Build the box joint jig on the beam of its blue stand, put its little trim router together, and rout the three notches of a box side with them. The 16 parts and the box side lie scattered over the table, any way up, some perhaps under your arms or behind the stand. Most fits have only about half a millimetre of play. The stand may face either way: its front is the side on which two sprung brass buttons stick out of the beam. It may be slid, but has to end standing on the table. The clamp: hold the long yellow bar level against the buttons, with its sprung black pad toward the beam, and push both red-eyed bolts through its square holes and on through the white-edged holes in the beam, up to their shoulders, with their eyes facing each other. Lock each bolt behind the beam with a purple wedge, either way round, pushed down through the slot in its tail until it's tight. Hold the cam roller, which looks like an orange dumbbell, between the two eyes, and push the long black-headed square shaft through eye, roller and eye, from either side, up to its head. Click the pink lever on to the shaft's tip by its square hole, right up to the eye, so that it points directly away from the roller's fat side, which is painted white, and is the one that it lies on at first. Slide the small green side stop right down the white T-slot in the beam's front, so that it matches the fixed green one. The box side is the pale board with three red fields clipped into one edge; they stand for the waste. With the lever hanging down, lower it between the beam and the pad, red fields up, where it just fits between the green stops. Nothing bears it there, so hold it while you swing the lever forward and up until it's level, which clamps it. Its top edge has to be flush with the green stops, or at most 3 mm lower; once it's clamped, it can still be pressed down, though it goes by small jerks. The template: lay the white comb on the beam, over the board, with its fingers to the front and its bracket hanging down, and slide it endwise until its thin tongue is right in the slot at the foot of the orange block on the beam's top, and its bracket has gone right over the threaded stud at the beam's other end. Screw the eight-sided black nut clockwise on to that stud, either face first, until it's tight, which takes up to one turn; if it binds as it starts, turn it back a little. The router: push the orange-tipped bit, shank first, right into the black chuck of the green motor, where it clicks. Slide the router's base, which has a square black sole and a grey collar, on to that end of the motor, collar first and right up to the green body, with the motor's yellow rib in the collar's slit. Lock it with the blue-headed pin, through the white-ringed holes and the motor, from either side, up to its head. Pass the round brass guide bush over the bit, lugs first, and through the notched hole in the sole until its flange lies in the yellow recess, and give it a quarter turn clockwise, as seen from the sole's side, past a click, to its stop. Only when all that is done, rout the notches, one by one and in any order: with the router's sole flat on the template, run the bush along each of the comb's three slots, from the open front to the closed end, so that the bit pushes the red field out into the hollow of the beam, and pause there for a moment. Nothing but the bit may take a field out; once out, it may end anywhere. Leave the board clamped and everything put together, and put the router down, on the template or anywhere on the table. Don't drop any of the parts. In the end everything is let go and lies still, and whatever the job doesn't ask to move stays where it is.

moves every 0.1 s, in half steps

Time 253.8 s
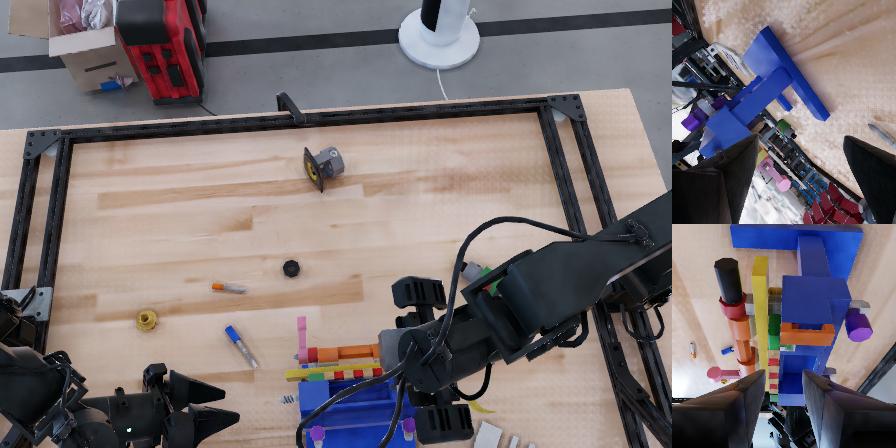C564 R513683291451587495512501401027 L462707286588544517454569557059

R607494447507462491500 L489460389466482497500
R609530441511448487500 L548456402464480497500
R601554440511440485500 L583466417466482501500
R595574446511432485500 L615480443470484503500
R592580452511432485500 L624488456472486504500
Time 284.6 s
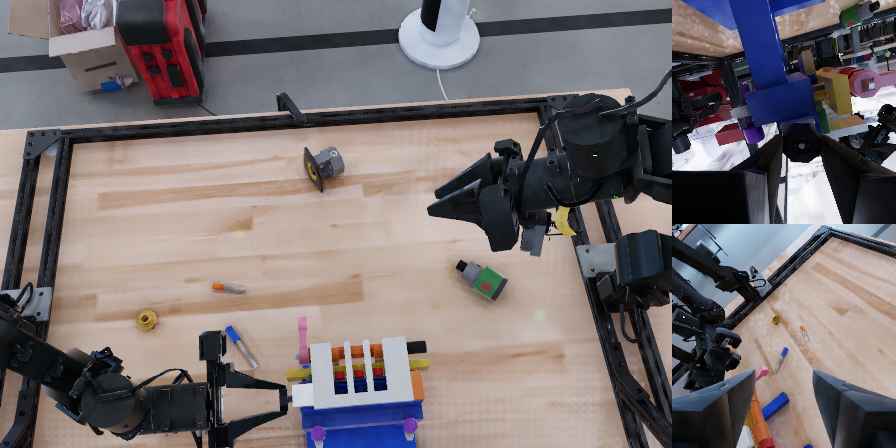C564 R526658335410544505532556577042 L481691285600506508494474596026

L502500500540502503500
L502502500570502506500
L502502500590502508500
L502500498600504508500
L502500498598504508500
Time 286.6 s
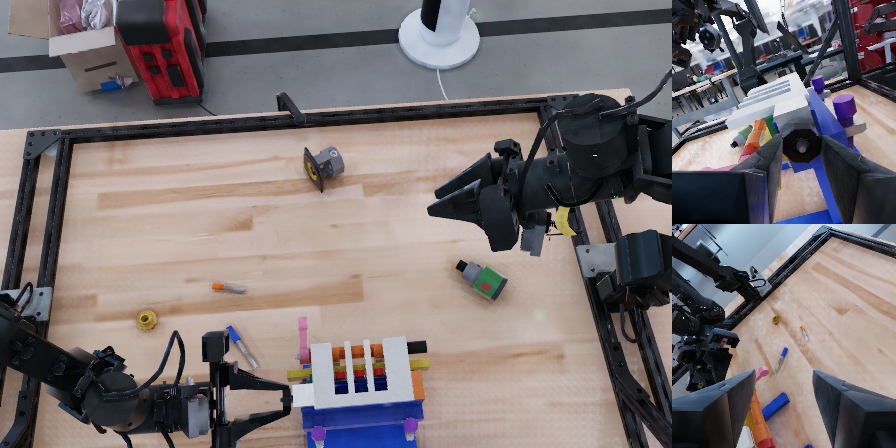C564 R526658335410544505532556577042 L482692286600506507504534406026

L500502500560502505500
L498502500528500502500
L500500500508500501500
L500500500
hold
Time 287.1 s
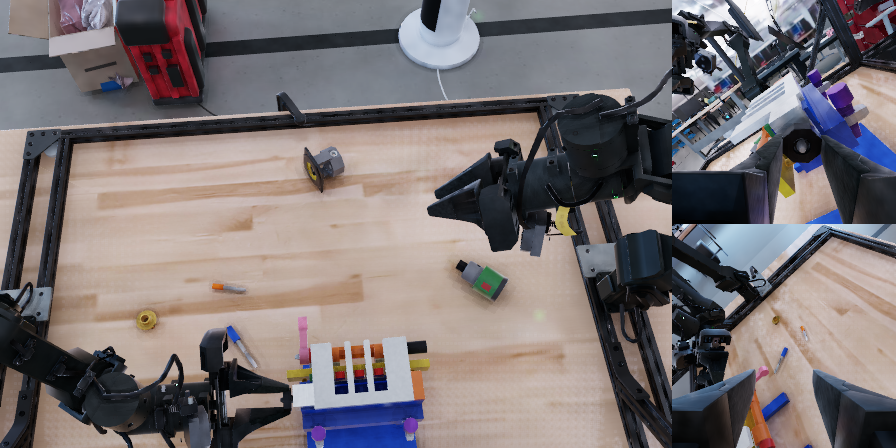C564 R526658335410544505532556577042 L482692286600506507502557418026

hold
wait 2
L498500502522500502500
L500500502542500504500
L500500500572504506500
L500500502592504508500
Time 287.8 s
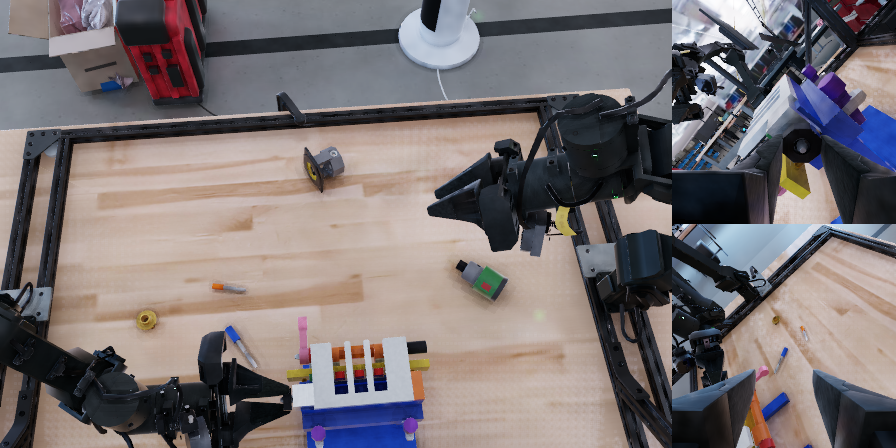C564 R526658335410544505532556577042 L482692286600506506499582442026

L502500500602504509500
L502498500602504507500
L502498500602504507500
L500502500602504509500
L500500500602502509500
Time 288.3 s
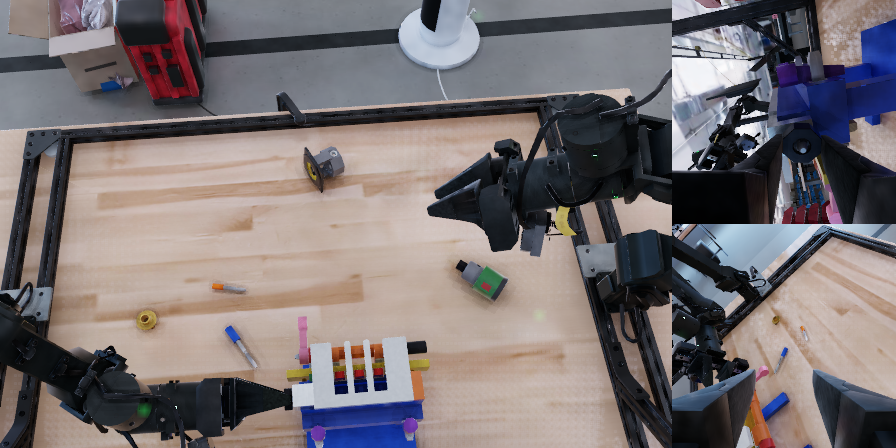C564 R526658335410544505532556577042 L482691286600506507492596529026

L500500500602502509500
L502498500602504509500
L502500498602504509500
L500500498602504509500
L500500498602504509500
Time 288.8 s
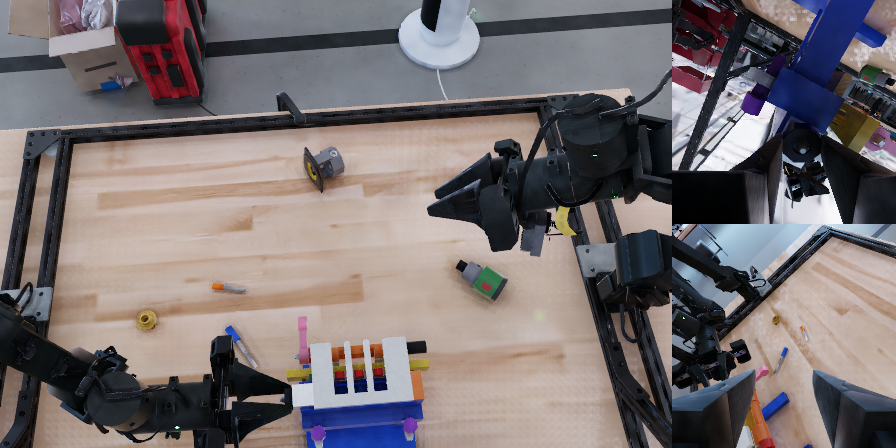C564 R526658335410544505532556577042 L483691285600506507491537592026

L500500500580502507500
L500500500560502503500
L500500500530502503500
L500500500510500501500
hold
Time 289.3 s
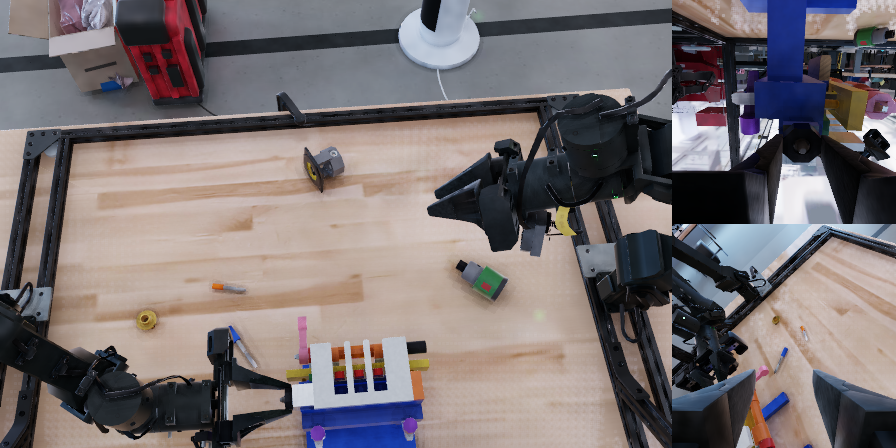C564 R526658335410544505532556577042 L483691285600506507493502600026

hold
hold
hold
L500500500500500500514
L500500500500500500511
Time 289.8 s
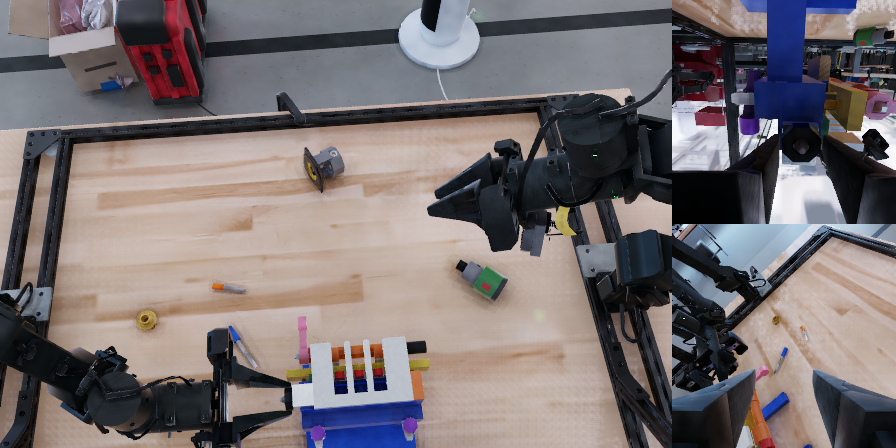C564 R526658335410544505532556577042 L483691285600506508492502600033

L500502498500500500507
hold
hold
hold
L500500500480500498500
L500498500460500497500
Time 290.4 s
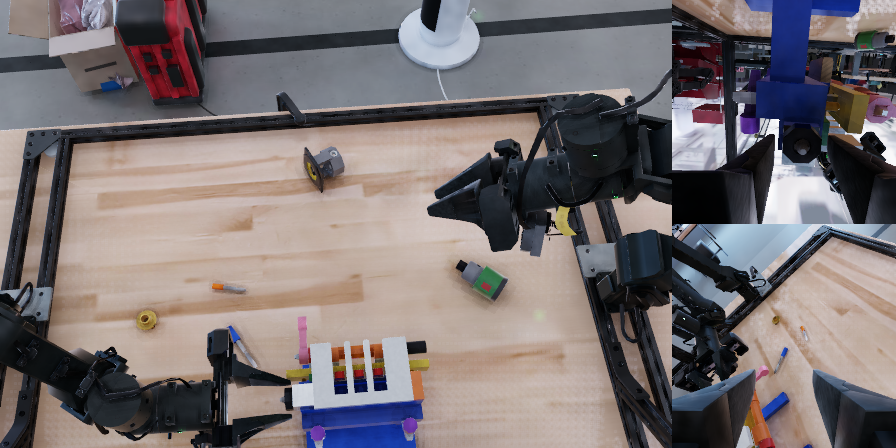C564 R526658335410544505532556577042 L483691285600506508492506600037

L500500502430498494500
L500502504410496494500
L500502500400496494500
L500500502402496492500
L500500500402496492500
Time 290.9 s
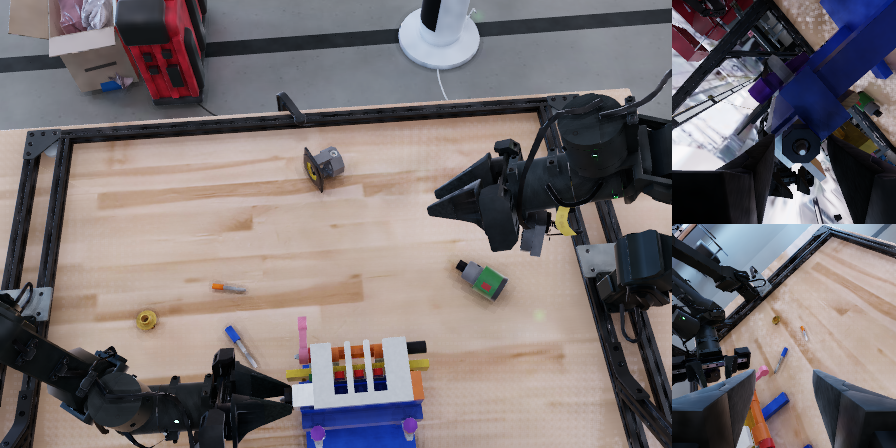C564 R526658335410544505532556577042 L483691286600506507491578562037

L500500502402496492500
L500500500400498492500
L500502500400496492500
L500502500402496492500
L500502500402496492500
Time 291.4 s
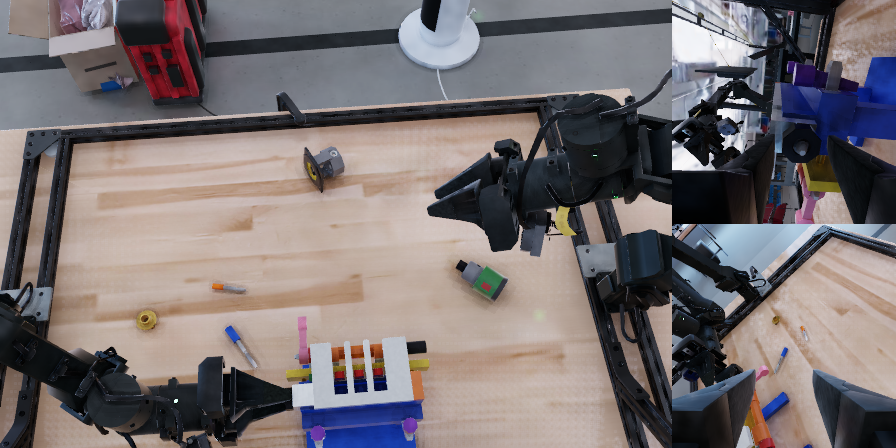C564 R526658335410544505532556577042 L483692286600506507495599488037

L500502500402496492500
L500502498400498492500
L500502500400498492500
L500502500402496494500
L500502500402496494500
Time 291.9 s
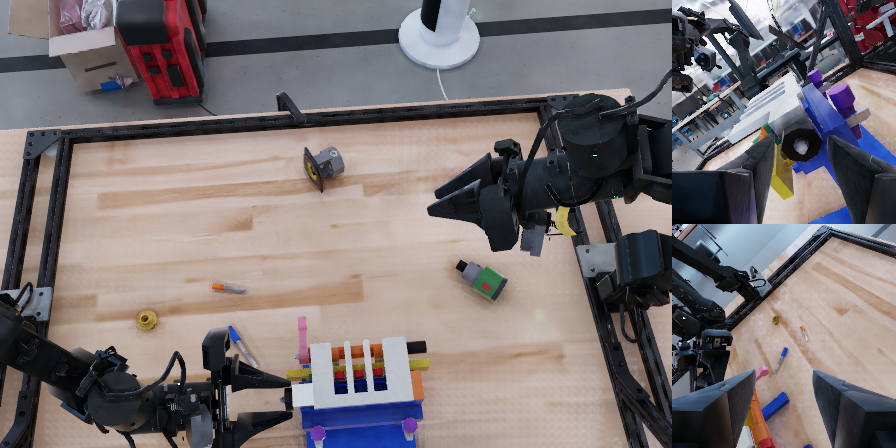C564 R526658335410544505532556577042 L483692286600506507503548412037

L500500498402496492500
L500498498420498493500
L500500500440498495500
L500502500472498498500
L500500500492500499500
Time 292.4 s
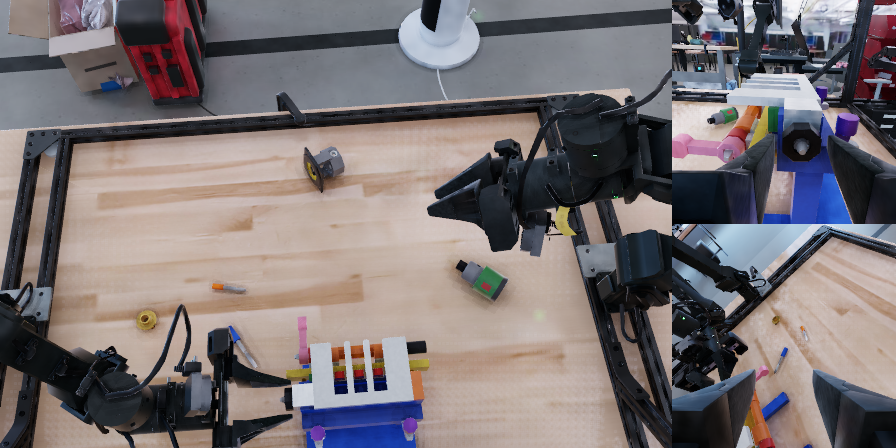C564 R526658335410544505532556577042 L483693286600505507507497400037

hold
hold
hold
L500500500500500500494
L498500500500500500494
L500500502500500500487
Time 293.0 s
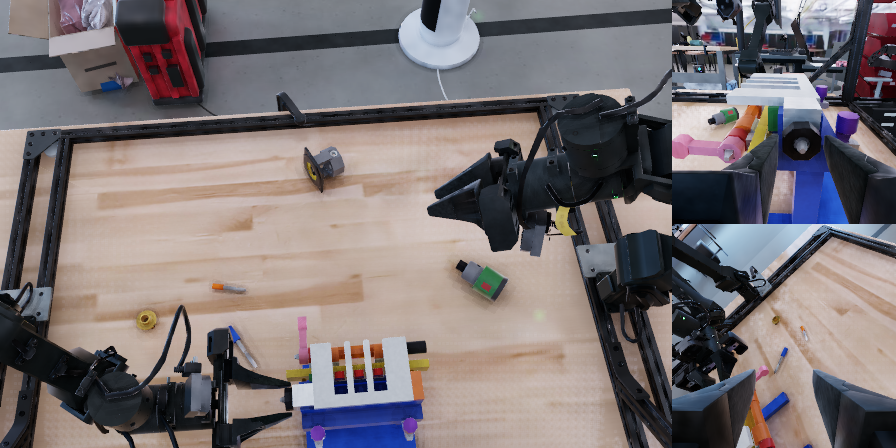C564 R526658335410544505532556577042 L483693286600506507507498400030

L500500500500500500487
L500498500500500500487
L500500500500500500487
L500500500500500500494
L500500500500500500494
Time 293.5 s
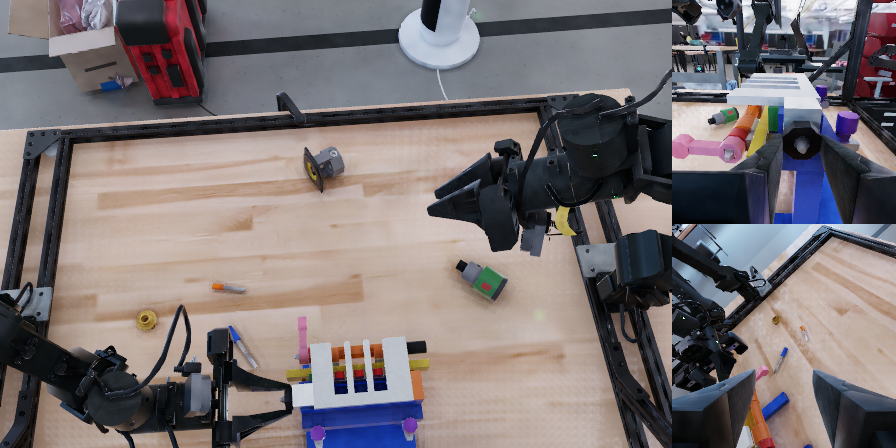C564 R526658335410544505532556577042 L483693286600506507507498400026

L500500500500500500494
L500500500500500500504
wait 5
L500500500518500502506
L500500500536502503500
L502500502564502503500
L502500500582502505500
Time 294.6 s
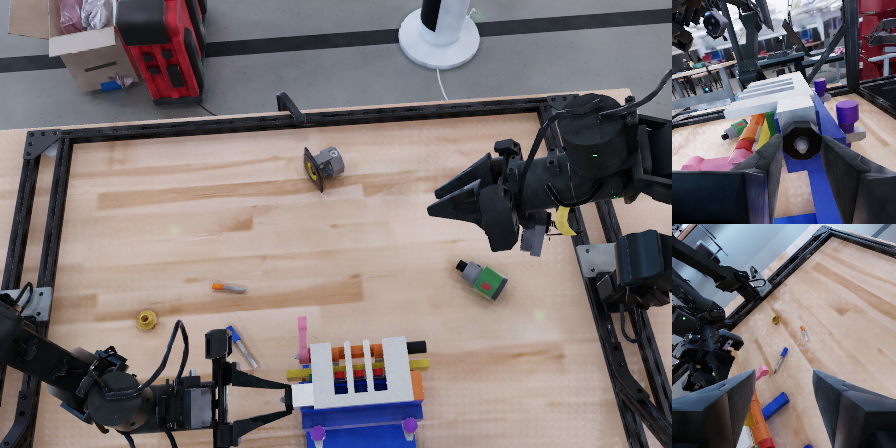C564 R526658335410544505532556577042 L483693286600506507505529404026

L500500500592502508500
L500498502592504508500
L500500502592504508500
L500500500592504508500
L500500500592504508506
